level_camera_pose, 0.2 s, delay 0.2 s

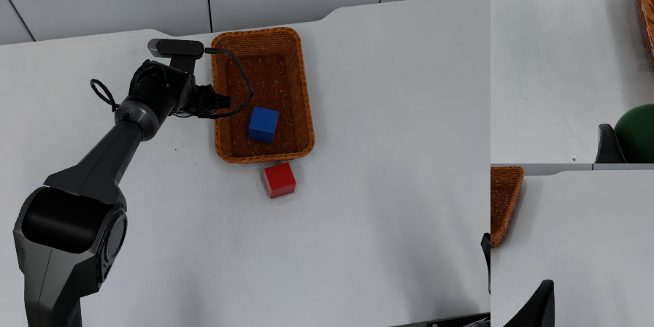R 362 628 168, -12 46 88, 99 0 13, 100. L -99 799 466, 4 91 41, 100 -1 -8, 42. Camera 923, 0 92 40, 100 0 0
R591657292488546588599500513100 L475700366504591541600499492042

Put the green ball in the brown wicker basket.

L501699381508584553599501485000
